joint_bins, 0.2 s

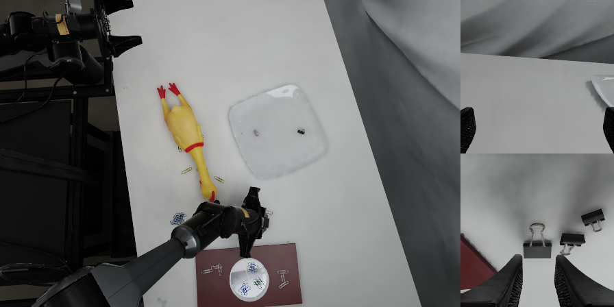R joints 23 111 -56 -50 27 -93, 390 -217 37, 47 -17 -86, 37 93 1, 25. L joints 11 1 -1 -3 17 0, 182 309 196, 98 5 -18, 6 -100 5, 100. Camera 319 -160 757, 4 19 -98, 98 -21 0

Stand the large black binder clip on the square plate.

128 128 129 127 128 130 63 128 128 128 128 128 128 255
